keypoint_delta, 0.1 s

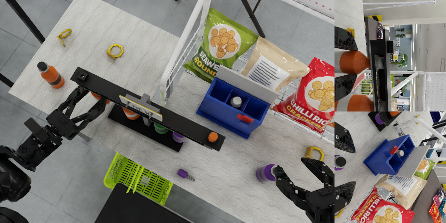R 302 766 78, -20 71 68, 96 -1 29, 61. L -197 859 299, 68 3 73, 73 0 -68, 46. Camera 975, 0 96 26, 100 0 0

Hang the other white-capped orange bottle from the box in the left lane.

R500500500496500499504500501 L533500482494500507509500493
